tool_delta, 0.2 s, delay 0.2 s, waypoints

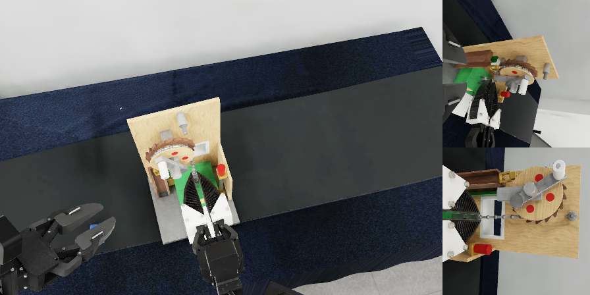R -54 888 362, -27 27 92, 96 0 28, 10. L -212 769 243, 63 42 66, 72 0 -69, 26. Camera 1007, 0 90 44, 100 0 0

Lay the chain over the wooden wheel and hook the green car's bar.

R503499499499501499490 L500500500500500500501
